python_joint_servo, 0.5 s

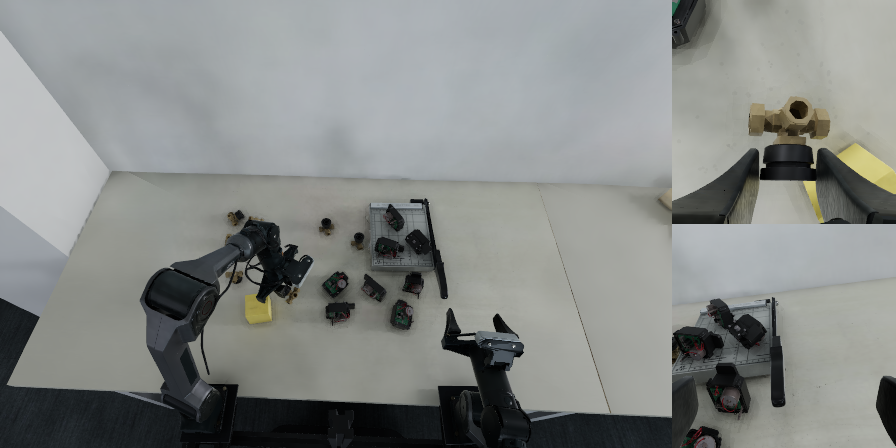R joints -4 1 1 14 19 -6, 179 -293 150, 96 0 -28, -4 -99 -13, 99. L joints -22 106 -65 -12 59 100, 277 149 44, -15 -12 -98, -91 40 10, 30. Camera -94 -2 937, 54 2 -84, 4 -100 0
right.servo_j([-0.075, 0.023, 0.016, 0.242, 0.336, -0.111])
right.gripper.move(0.099)
left.servo_j([-0.381, 1.857, -1.136, -0.210, 1.027, 1.737])
left.gripper.move(0.030)

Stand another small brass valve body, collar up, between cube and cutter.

left.servo_j([-0.448, 1.712, -1.235, 0.200, 1.056, 1.539])
left.gripper.move(0.017)
